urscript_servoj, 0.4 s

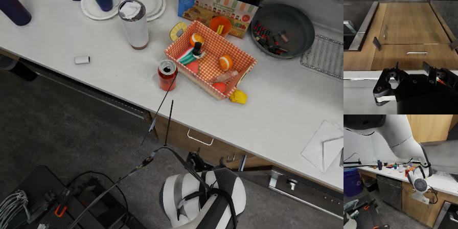R joints -37 33 18 -117 105 160 -141, 632 -185 -40, 69 21 -69, -29 96 0, 82. Camera 492 -122 671, 23 18 -96, 64 -77 0
servoj([-0.6398, 0.5689, 0.3145, -2.0425, 1.8376, 2.7962, -2.4562])
rq_move(17)

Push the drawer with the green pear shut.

halt
